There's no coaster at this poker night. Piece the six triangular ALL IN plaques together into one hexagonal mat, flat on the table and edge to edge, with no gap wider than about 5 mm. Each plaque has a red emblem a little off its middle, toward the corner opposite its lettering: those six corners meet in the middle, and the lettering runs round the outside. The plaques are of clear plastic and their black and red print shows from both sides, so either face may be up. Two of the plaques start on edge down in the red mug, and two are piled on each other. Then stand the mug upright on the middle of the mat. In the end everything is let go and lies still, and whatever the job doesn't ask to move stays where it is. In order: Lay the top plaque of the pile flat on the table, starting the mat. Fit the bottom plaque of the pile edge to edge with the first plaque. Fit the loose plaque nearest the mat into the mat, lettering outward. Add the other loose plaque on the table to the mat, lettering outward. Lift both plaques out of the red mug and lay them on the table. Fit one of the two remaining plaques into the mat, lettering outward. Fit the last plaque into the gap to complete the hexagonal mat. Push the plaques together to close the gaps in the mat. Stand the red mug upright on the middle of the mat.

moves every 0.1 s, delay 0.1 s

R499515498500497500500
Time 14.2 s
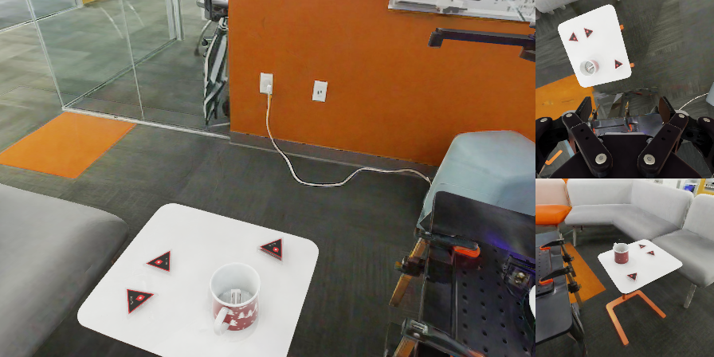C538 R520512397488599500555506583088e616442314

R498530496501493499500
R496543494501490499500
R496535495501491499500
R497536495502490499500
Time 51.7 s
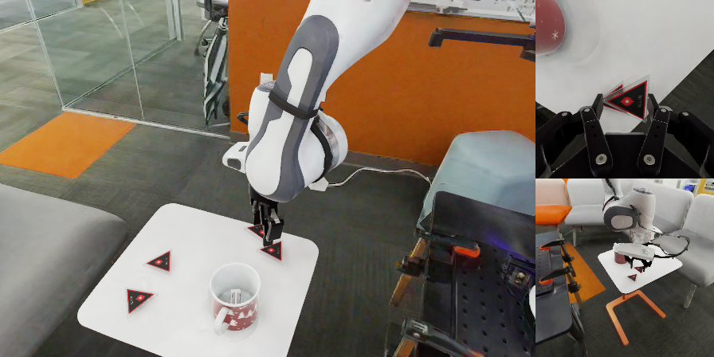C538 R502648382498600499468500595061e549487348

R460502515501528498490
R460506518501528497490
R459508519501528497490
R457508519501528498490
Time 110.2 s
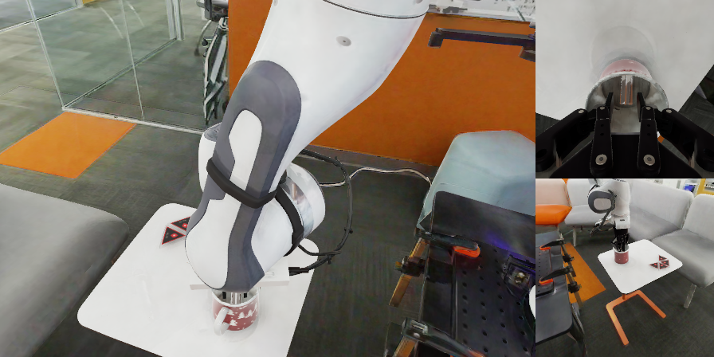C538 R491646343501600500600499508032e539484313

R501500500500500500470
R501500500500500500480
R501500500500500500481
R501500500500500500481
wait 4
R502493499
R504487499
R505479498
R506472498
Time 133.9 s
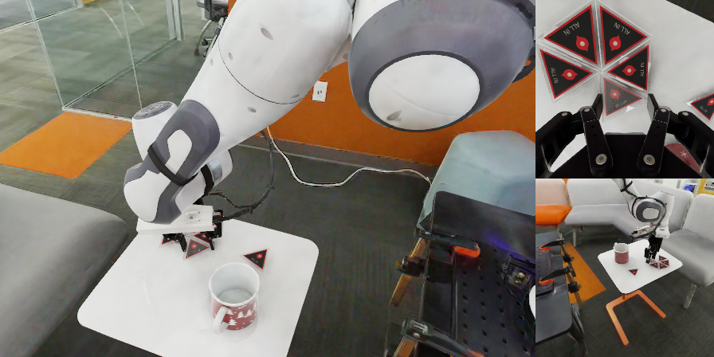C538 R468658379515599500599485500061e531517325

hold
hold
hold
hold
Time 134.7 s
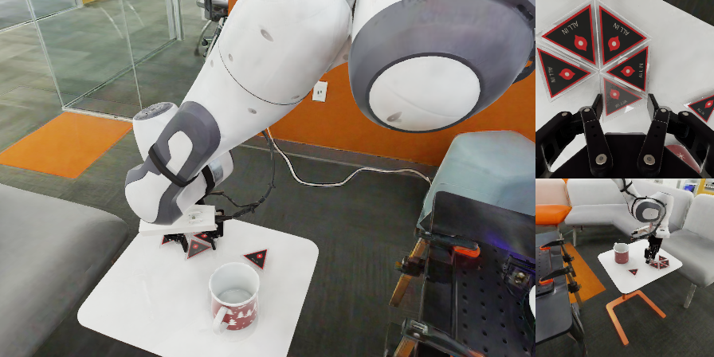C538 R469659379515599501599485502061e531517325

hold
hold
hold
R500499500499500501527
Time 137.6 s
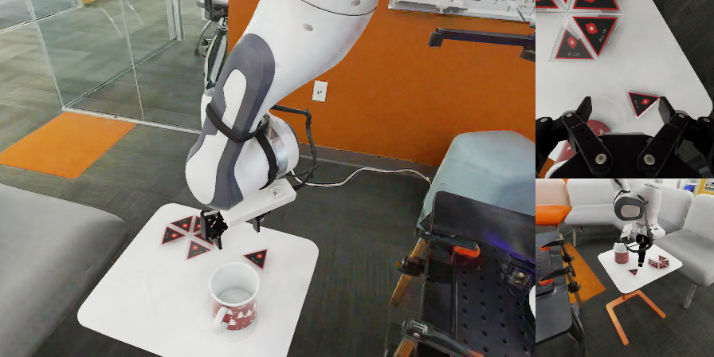C538 R491648376506600499583496556087e539491331

R531506499501477504500
R524513501501482504500
R517518502501486503500
R510515504502491503500
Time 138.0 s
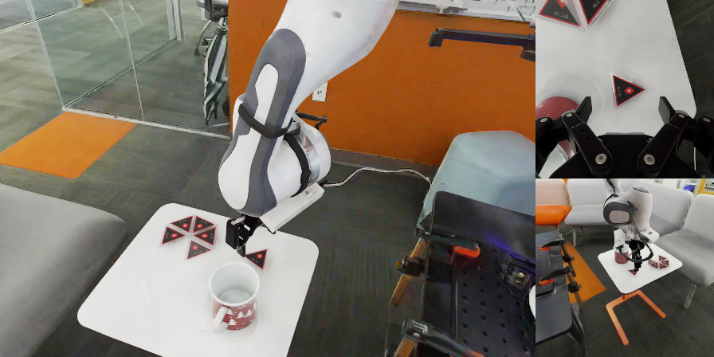C538 R502650374502600498567500574087e543488338

R503517505502495502500
R499518506503497501500
R497519506503498501500
R496517507503499501500
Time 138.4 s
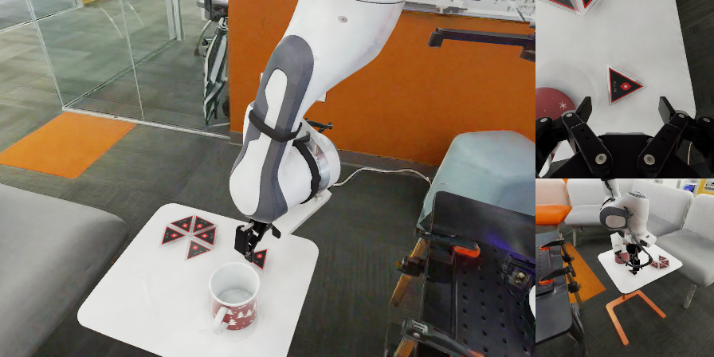C538 R504653373501600498564501577087e544489341

R495518509
R494518510
R493519511
R492520511
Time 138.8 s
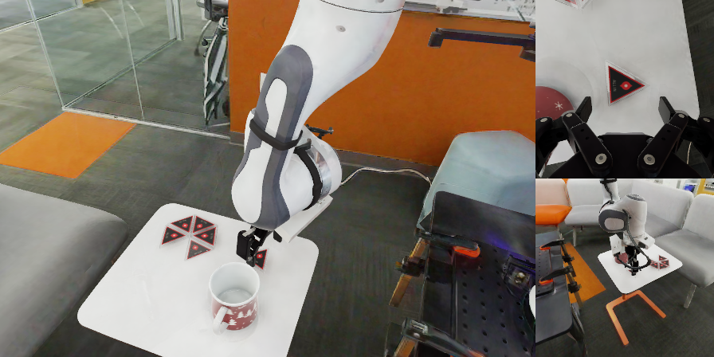C538 R505655373502600498564501577087e543491341

R492519511
R492516511
R492514511
R492512511
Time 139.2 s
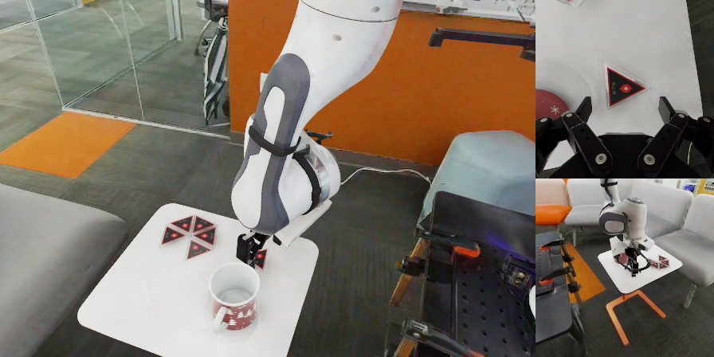C538 R505657373502600498564500577087e542493342

R492511511
R494510509
R496507506
R498504503
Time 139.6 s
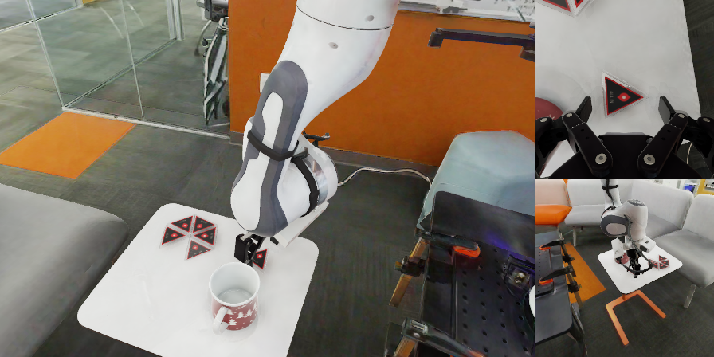C538 R503659375500600500563500578087e542495342

hold
R499499499
R500498498
R501498498
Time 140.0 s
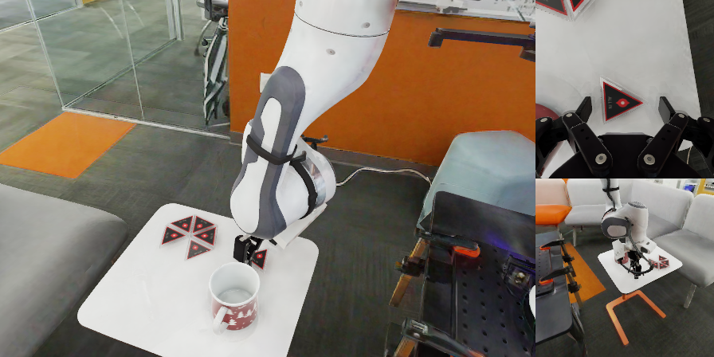C538 R502660376500600500563500578087e541497343

R501498499
R501498499
R501498499
R501498499
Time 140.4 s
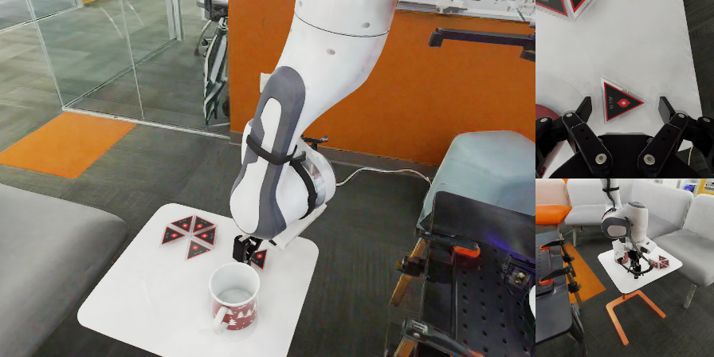C538 R502660376500600500564500577087e541497343

R501498499
R502498499
R502498499
R502498499
R502498499
R502498499
R502498499
R501498499
R501498500
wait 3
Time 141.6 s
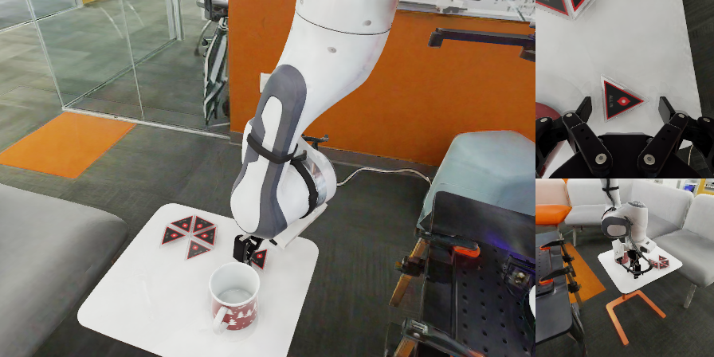C538 R502660376500600500564500577087e542496343

hold
hold
R500500500500500500460
R500500501500500500460
R500500501500500500460
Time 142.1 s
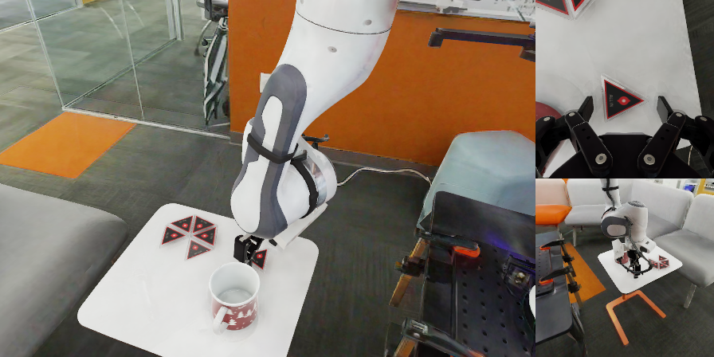C538 R503660375500600500564500577079e542496343

R500500501500500500460
R500500501500500500460
R500501500500500500460
R500501500500500500460
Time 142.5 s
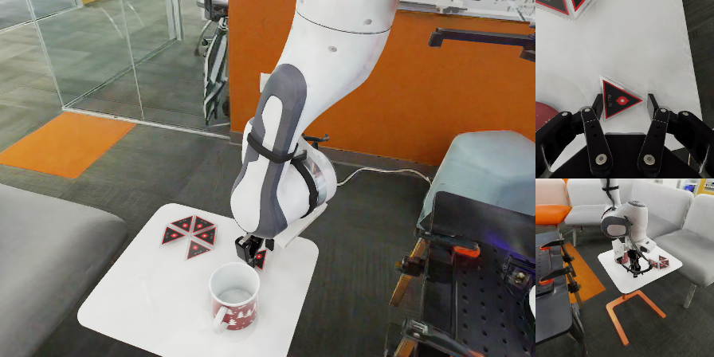C538 R502660376500600500564500577060e542495343

R500501500500500500460
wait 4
R498481500
R495462500
R481459500501498499490
R469463498501497498490
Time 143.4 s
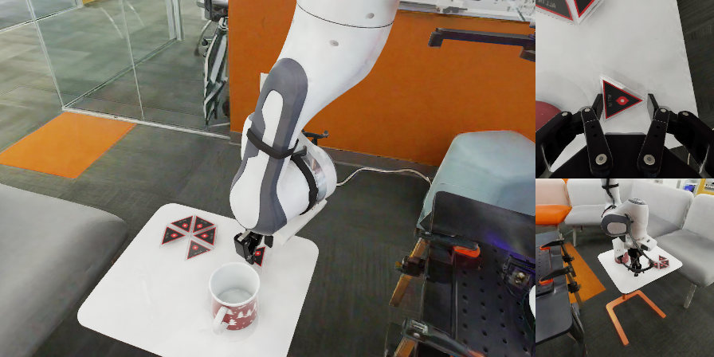C538 R501656376499600501563500578060e542494341

R460472496502496497490
R454485496503495497490
R451495498503495496490
R449502501503495496490
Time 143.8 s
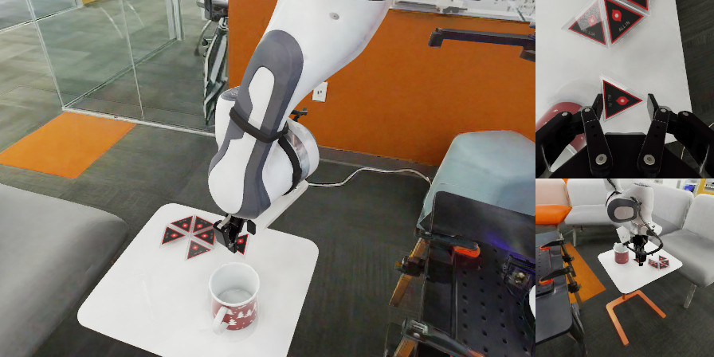C538 R489646374501600504559496581060e541489333

R460506505503497497490
R459510507503497497490
R457511507503497497490
R450510506503496497490
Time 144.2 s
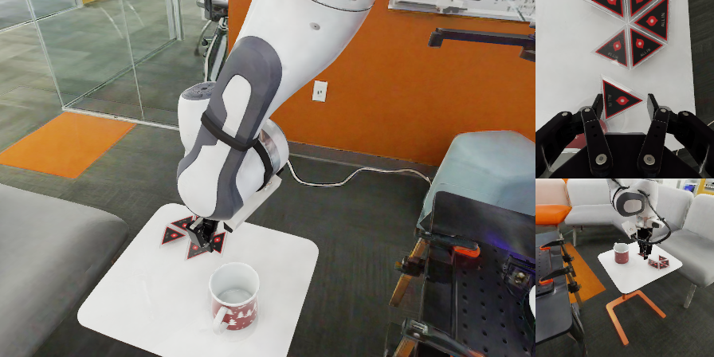C538 R479645374503600506556493583060e538492328

R457509505503496497490
R455511504503496497490
R454512505503496497490
R453513505503496497490
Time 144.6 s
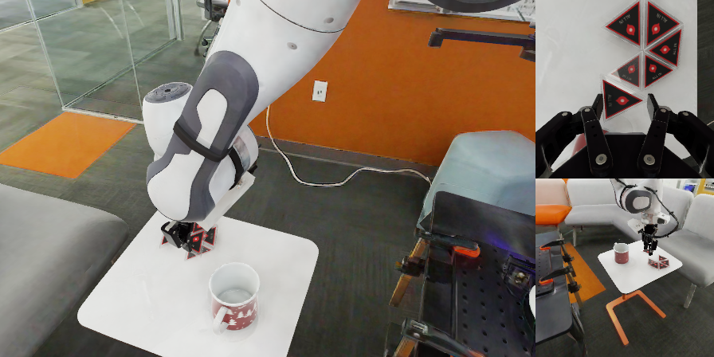C538 R467645374505600509552490585060e535498326

R459512505503497497490
R468519505503498498490
R476524504502498498490
R483526504
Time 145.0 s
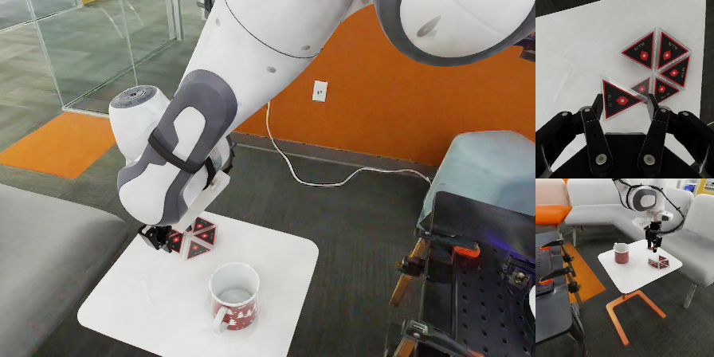C538 R457647374506599511549487586060e533507325

R488525504
R490522504
R492519504
R493517503
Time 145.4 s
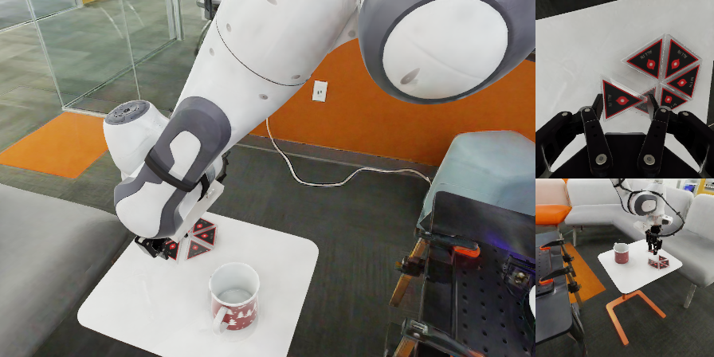C538 R455653375507599512548486587060e532513325

R494516503
R494515503
R495514503
R495512502
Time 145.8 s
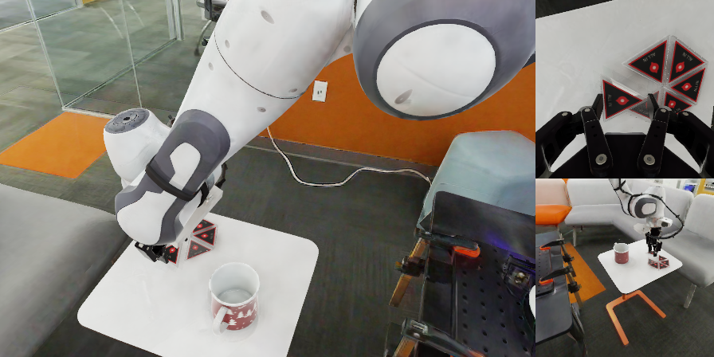C538 R455656375507599513548486587060e531516325

R495509502
R495507502
R495506502
R495506502
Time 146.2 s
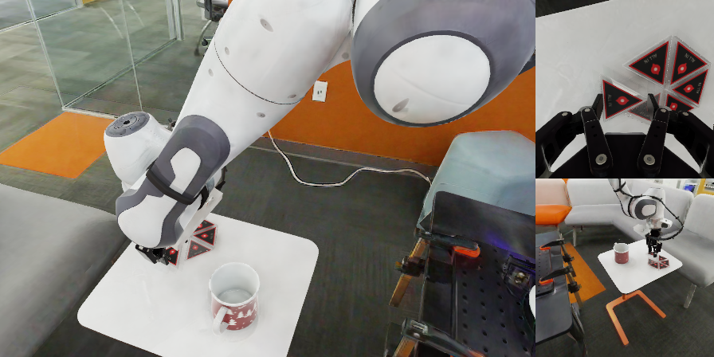C538 R455657375507599513548486587060e531517325

R496505502
R497504501
R498503500
R498501498
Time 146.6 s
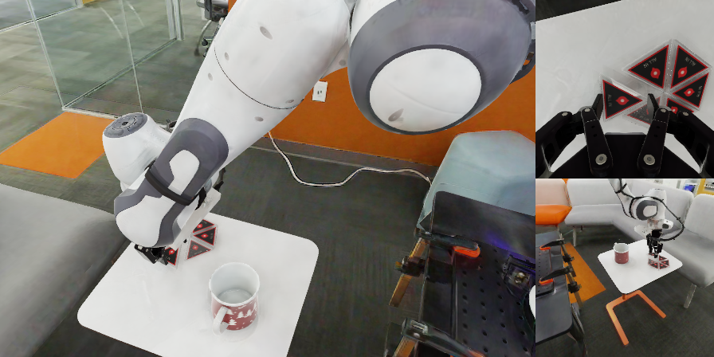C538 R454658376508599512548486586060e531519326

R499500498
R500499498
R501499498
R501499498
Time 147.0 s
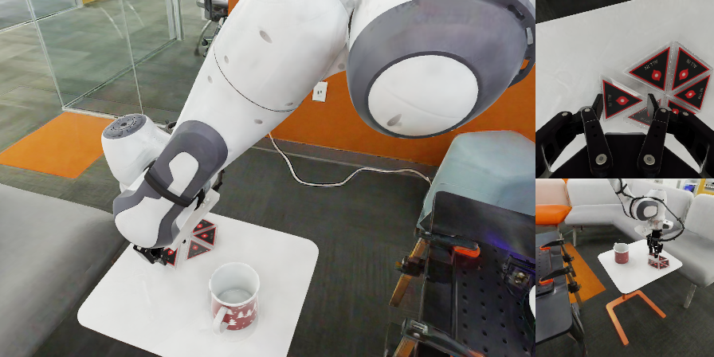C538 R454658376507599512548486586060e531520326

R501499498
R501499499
hold
R501499500
R501498500
R501498499
R501498499
R501498499
R501498499
R501498500
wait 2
R502500499
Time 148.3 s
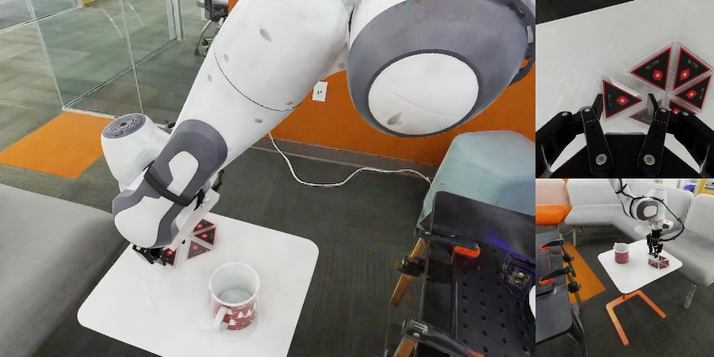C538 R453658375507599512548486586060e531520326

R502500499
R502500499
hold
hold
hold
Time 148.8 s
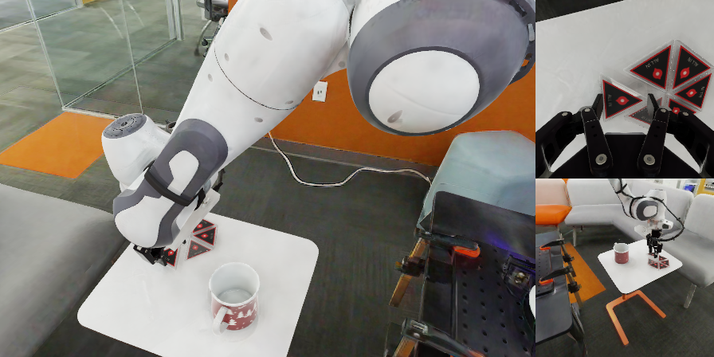C538 R454658375508599512548486586060e531519326

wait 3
R501501504
R503501507
R504501510
R505501512
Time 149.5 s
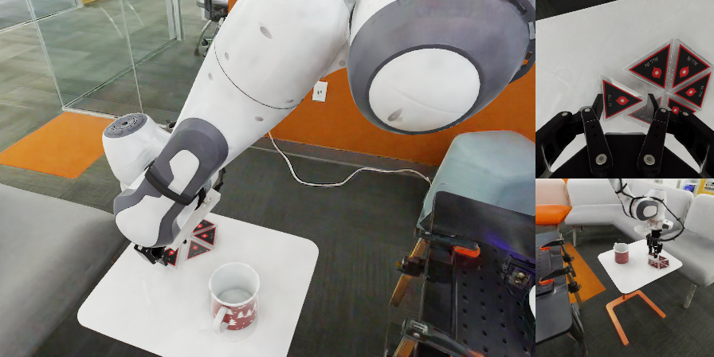C538 R454658376508599512549486586060e531519326

R503500510
R503500510
R502500509
R502500508
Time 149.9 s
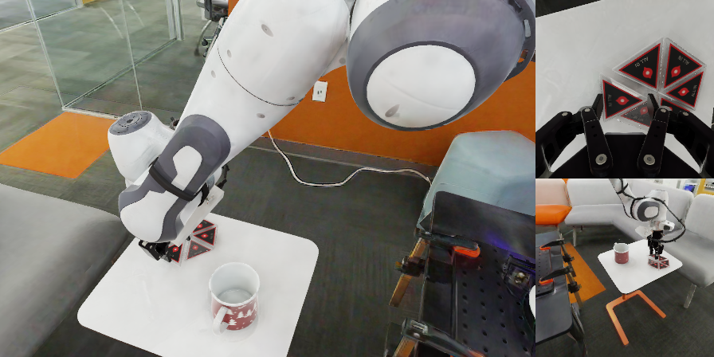C538 R456658378508599512550486586060e532519328

R501500508
R501500508
R501500508
R501500508
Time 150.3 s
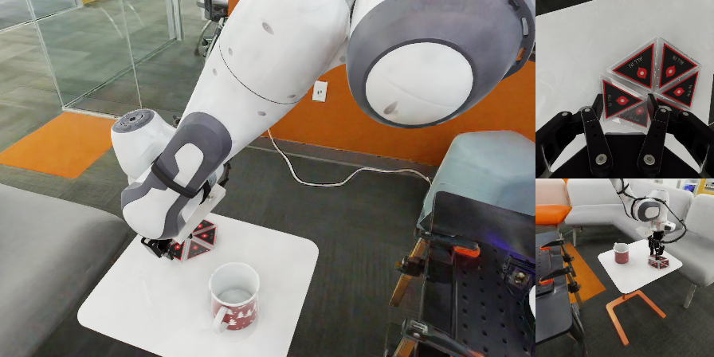C538 R457658380509599512550486585060e532519328

R500500507
R500500505500497501490
R499500504500497501490
R499501503500497501490
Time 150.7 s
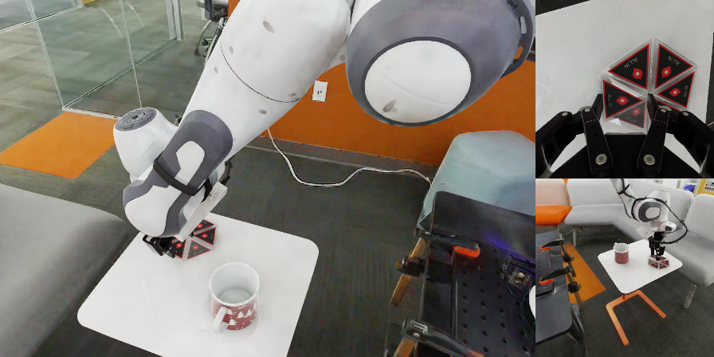C538 R457658381509599512550486585060e532519329

R499501503
R499501503
R499501502
hold
hold
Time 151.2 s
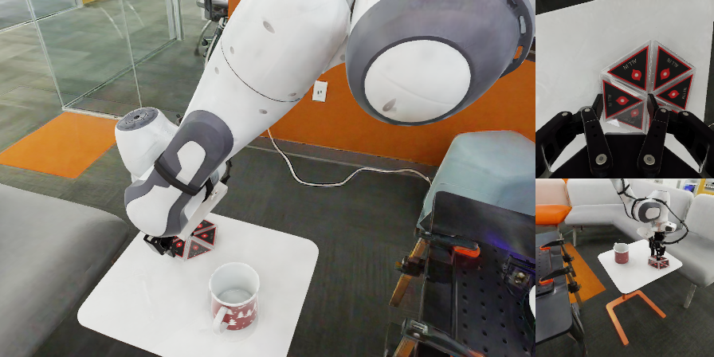C538 R457658382508599512548486586060e532519329

hold
hold
hold
R499500499500501501527
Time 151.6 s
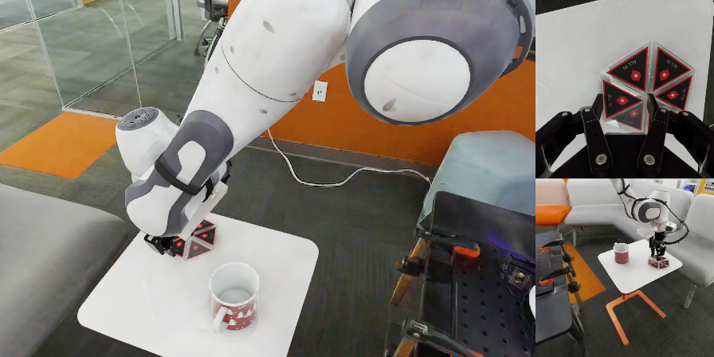C538 R457658382508599512548486587060e532519329

R499500499500501501527
R500500499500501500527
R500500499500501500520
R500500499500501500510
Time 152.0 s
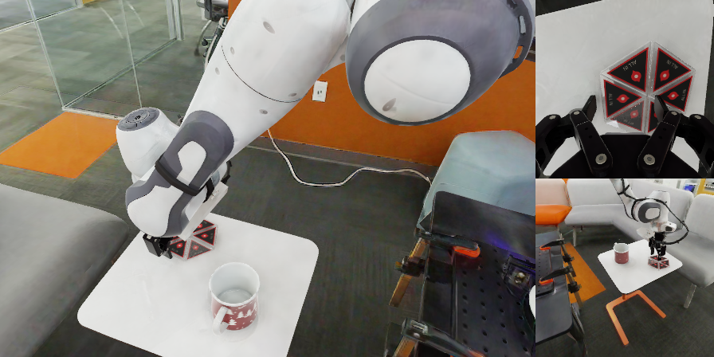C538 R457658382507599512548486587082e532519329

hold
hold
hold
hold
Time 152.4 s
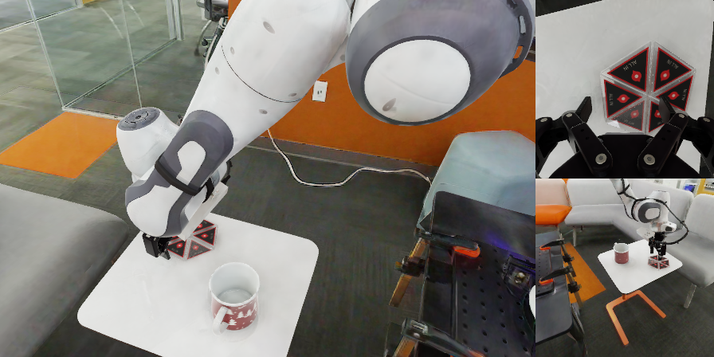C538 R457658381507599512548486586087e532518329

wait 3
R503494498
R506488497499500500500
R515482490498501501500
R523477483496501503500
R531475477495501503500
R536473473494500503500
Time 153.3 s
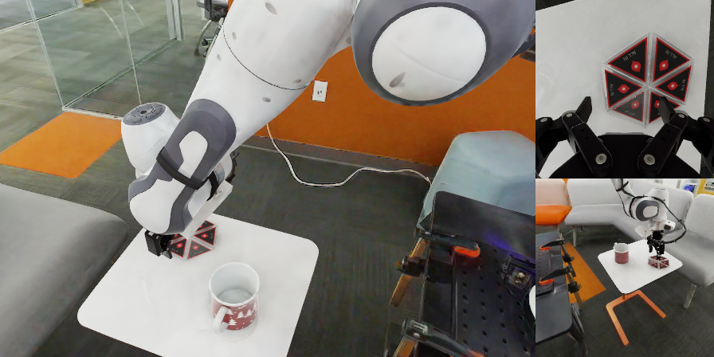C538 R460655379506599510550488586087e533512328

R538471471494500503500
R539470471494500503500
R539470472494500504500
R538470473493500504500
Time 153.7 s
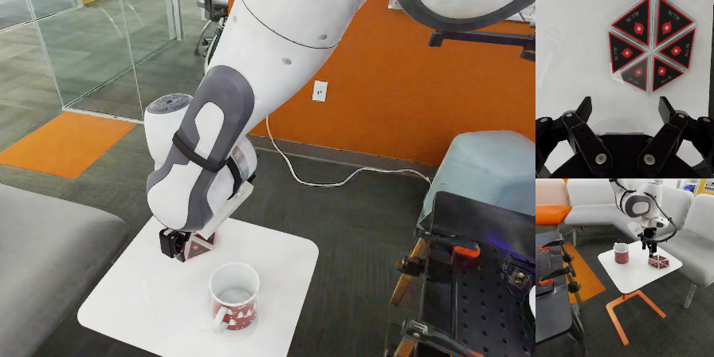C538 R470648370503600505553494585087e536498327

R538470474493500504500
R537470475493500504500
R536470476494500504500
R535470476494500505500
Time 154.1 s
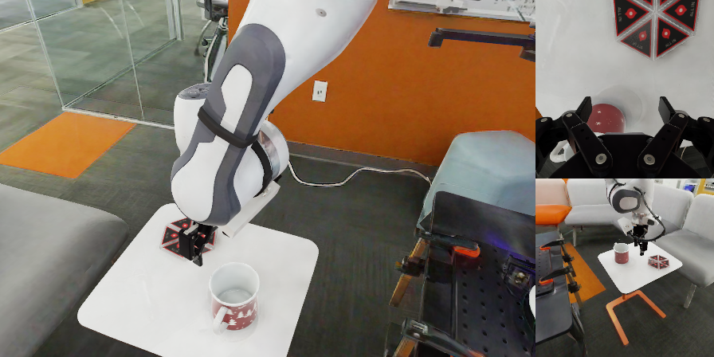C538 R479642363500600499554500584087e541487328

R532472477495499505500
R529474481495499504500
R524477485496499504500
R515483492497499503500
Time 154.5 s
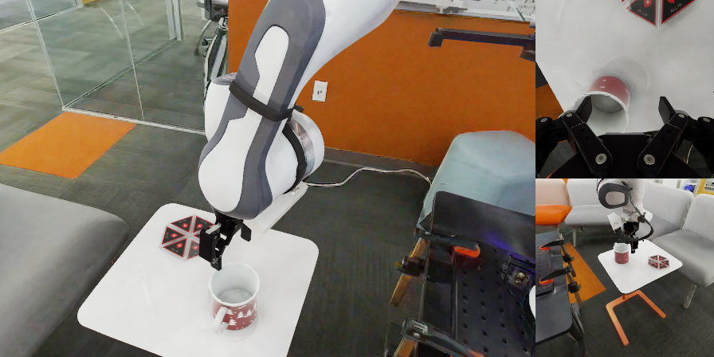C538 R489636356497600494555506583087e547477330

R511485494498499503500
R507488496498499503500
R506489496498499503500
R505490497499499503500
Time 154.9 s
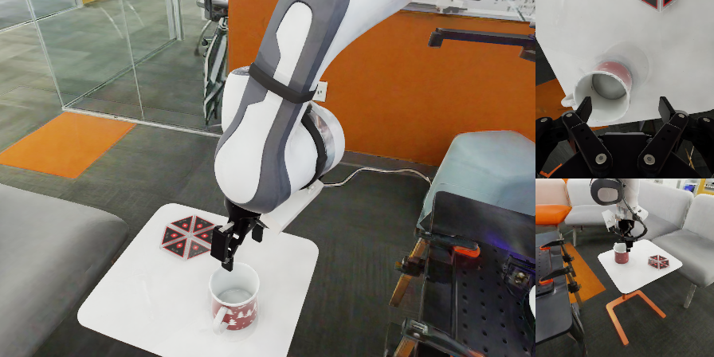C538 R494633352496600491555509583087e551472331

R504491499
R503491499499499503500
R502491499
R502491500
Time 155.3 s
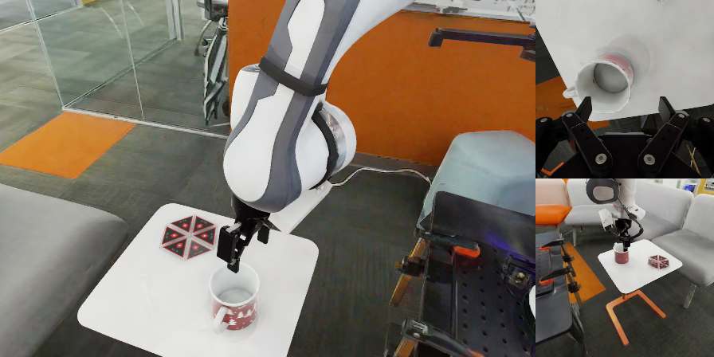C538 R496631351495599491555510583087e553471331

R500492502
R497494503
R496495504
R495496504
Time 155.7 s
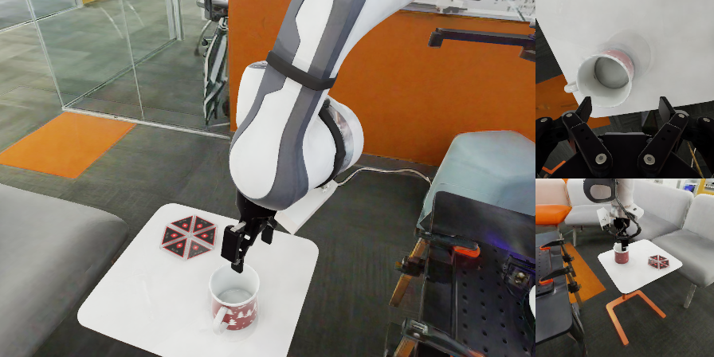C538 R498630350495599490555511583087e554469332

R494497505
R494497505
R495497505
R496498503
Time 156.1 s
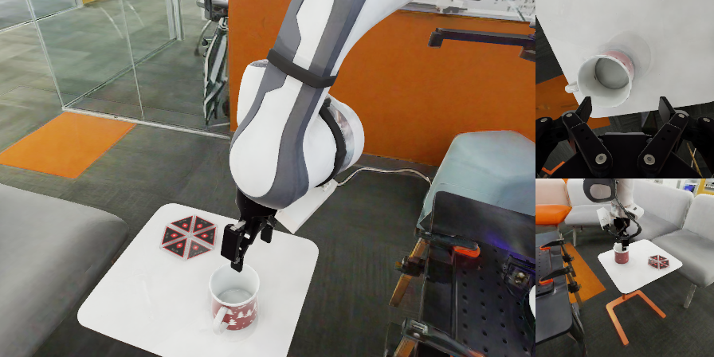C538 R497629350494599490555512583087e555469332

R497499502
R497500500
R497501500
R498501500
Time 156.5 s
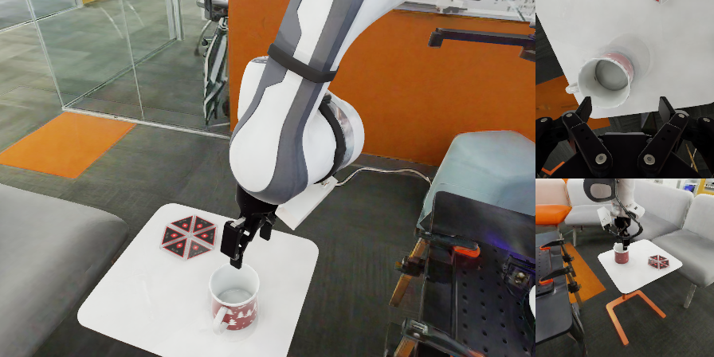C538 R497629351493599490554512583087e555469333

R498501500
R498502501
R499502500
R499502500
R500502500
R500502500
R500502500
R500502500
R500502500
R500502500
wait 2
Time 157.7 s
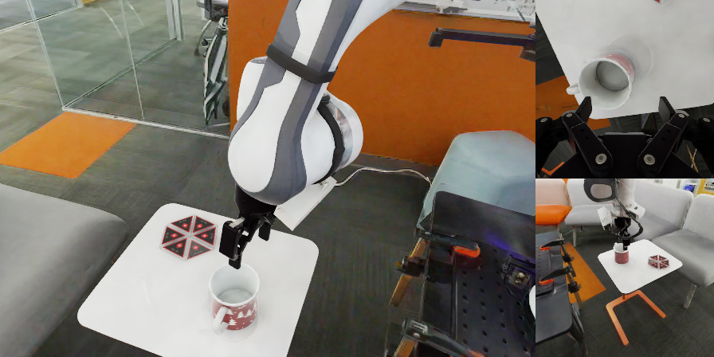C538 R497629351493599490554512583087e555469333

hold
hold
hold
R490502502500509499460
R481504505500517497460
